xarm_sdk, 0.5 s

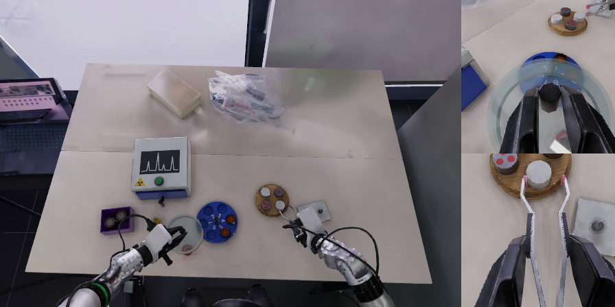R 284 -190 66, 56 29 -78, 45 -89 0, 32. L 247 148 135, 59 -67 -44, -75 -66 1, 17. Camera 78 15 985, 43 0 -90, 2 -100 0
right.set_servo_cartesian([284.4, -190.0, 66.0, -179.7, -39.1, 26.7])
right.set_gripper_position(338)
left.set_servo_cartesian([247.1, 147.6, 135.4, 179.1, -63.6, -47.8])
left.set_gripper_position(178)

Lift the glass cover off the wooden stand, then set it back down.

right.set_servo_cartesian([284.4, -190.0, 66.0, -179.6, -39.1, 26.7])
right.set_gripper_position(288)
left.set_servo_cartesian([214.6, 226.4, 130.6, 178.7, -64.7, -42.9])
left.set_gripper_position(0)
